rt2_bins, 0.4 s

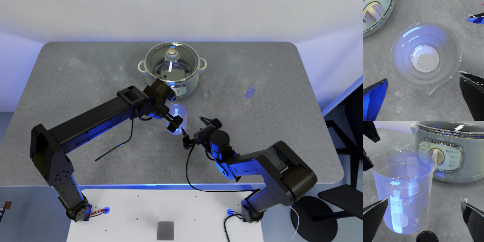R 320 -94 97, 81 54 -25, 55 -83 0, 87. L 326 1 147, 34 -31 -89, -68 -73 -1, 87. Camera -90 -47 859, 48 -1 -87, 1 -100 1

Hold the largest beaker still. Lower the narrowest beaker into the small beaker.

0 140 96 131 114 149 104 83 120 136 121 111 110 129 0
